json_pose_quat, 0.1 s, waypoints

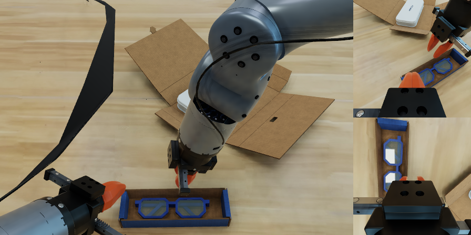R 240 29 56, 11 22 -97, 99 10 14, 17. L 186 121 106, 73 -39 -56, -47 -88 0, 0. Camera -62 19 521, 69 4 -72, 4 -100 -1
{"right": {"position": [0.240, 0.029, 0.056], "rotation": [0.032, -0.659, -0.741, -0.122], "gripper": 0.017}, "left": {"position": [0.186, 0.121, 0.106], "rotation": [0.113, 0.857, -0.216, 0.454], "gripper": 0.000}}

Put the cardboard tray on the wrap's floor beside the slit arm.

{"right": {"position": [0.232, 0.038, 0.062], "rotation": [0.096, -0.683, -0.717, -0.097]}}
